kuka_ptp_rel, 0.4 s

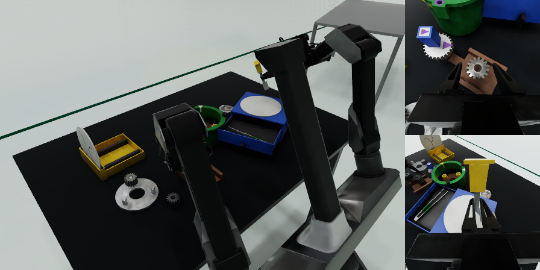R joints -20 78 -59 -11 60 -26, 418 -294 213, 64 65 -42, 71 -70 0, 10. L joints -22 90 -35 -31 -26 36, 335 132 68, 38 -69 -61, -88 -48 0, 64. Camera -218 593 694, 61 -53 -59, -66 -75 0

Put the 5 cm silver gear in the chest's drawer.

R: GRIP(0.0)
L: PTP_REL {A1 0.41, A2 2.00, A3 1.18, A4 -3.06, A5 -0.38, A6 0.20}
L: GRIP(65.3)
